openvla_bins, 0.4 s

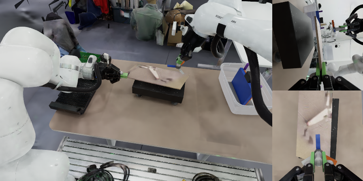R 212 -149 838, -34 57 75, 17 -75 64, 19. L -58 -80 919, 99 11 -5, 4 -65 -76, 6. Camera 798, 0 -65 -76

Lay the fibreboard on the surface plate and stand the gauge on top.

128 128 128 128 128 128 0 142 149 161 126 131 125 0
